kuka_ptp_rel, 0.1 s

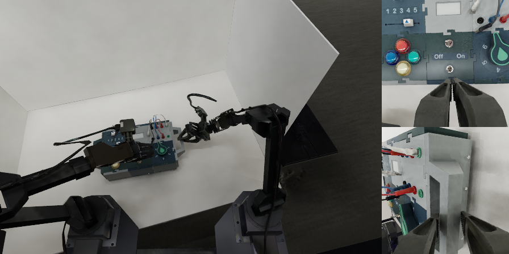R joints 17 27 32 81 49 -57, 327 -25 80, 0 80 -60, 14 -60 -79, 25. L joints -54 -25 50 27 57 -74, 204 155 194, 40 10 -91, 11 -99 -6, 0. Camera -161 -38 957, 53 -2 -85, -4 -100 0

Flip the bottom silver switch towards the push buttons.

R: PTP_REL {A1 -0.14, A2 0.44, A3 -0.02, A4 0.18, A5 0.16, A6 -0.62}
R: GRIP(0.0)
